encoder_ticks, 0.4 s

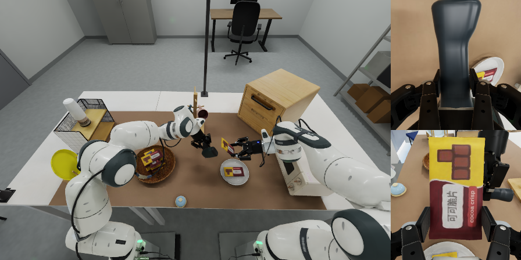R joints 8 -20 -9 -150 73 113 -124, 416 -181 208, 11 91 -40, 99 -12 0, 66. L joints -9 23 -29 -106 -26 132 -22, 512 -45 93, -15 -47 -87, 13 -88 46, 42. Camera -81 17 964, 65 1 -76, 1 -100 -1
2134,1824,1941,346,2876,3329,635,66,1950,2307,1716,846,1758,3547,1794,42

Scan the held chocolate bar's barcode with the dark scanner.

2134,1824,1941,346,2876,3329,636,26,1970,2310,1696,855,1737,3532,1822,2
